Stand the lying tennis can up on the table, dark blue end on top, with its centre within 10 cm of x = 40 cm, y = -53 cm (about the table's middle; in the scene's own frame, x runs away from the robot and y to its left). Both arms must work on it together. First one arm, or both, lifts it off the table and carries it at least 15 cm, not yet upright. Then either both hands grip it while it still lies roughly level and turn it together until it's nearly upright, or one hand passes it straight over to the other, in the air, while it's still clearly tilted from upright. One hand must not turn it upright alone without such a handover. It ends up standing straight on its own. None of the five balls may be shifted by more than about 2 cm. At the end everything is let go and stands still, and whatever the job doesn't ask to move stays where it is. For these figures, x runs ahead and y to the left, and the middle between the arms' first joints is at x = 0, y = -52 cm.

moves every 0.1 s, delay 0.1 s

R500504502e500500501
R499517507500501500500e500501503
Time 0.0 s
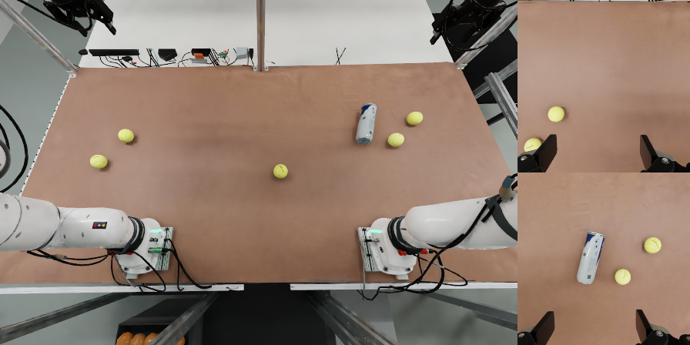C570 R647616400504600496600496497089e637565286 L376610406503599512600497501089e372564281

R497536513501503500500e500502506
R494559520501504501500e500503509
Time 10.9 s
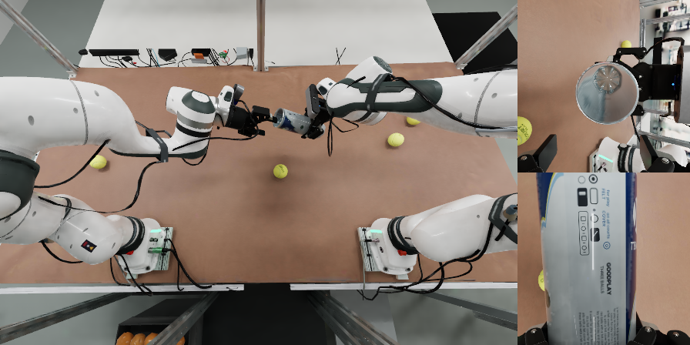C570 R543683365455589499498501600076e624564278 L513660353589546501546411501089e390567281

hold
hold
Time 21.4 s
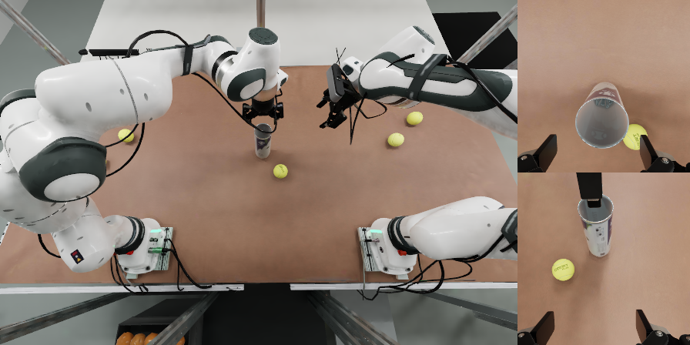C570 R555663365455589500499500600089e633562264 L503670364500600500600500502089e409578293

L502502502
hold
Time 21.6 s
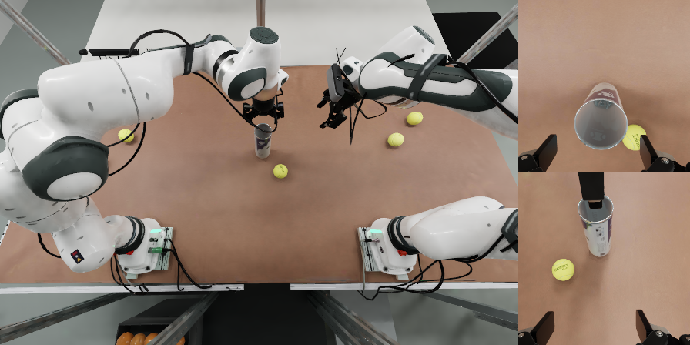C570 R555663365455589500499500600089e633562264 L503670364500600500600500502089e409578293

hold
hold
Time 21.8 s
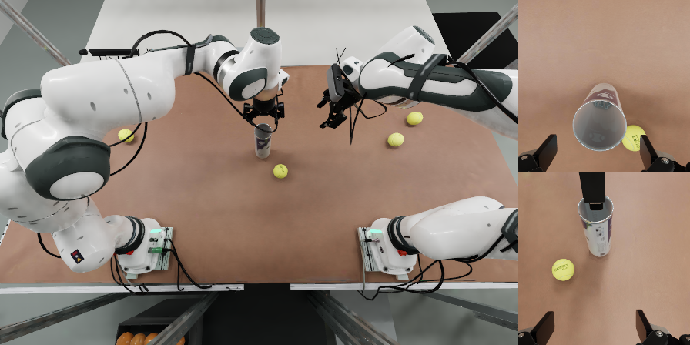C570 R555663365455589500499500600089e633562264 L504670364500600500600500502089e410578293

hold
hold
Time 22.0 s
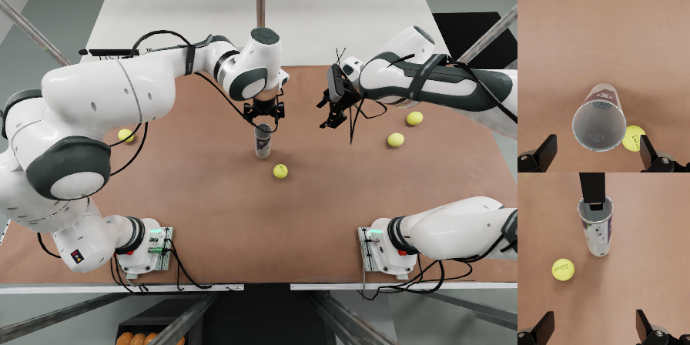C570 R555663365454589500499500600089e633562264 L504670364500600500600500502089e410578293

done
